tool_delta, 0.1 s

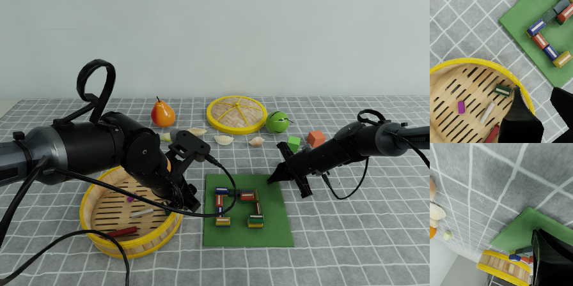R 152 488 380, -60 79 9, 31 34 -89, 0. L -72 409 277, 16 96 24, 75 4 -66, 44. Camera 507, 0 68 73, 100 0 0

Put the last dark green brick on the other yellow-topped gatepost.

R501502501499500500500 L486477497495504515501
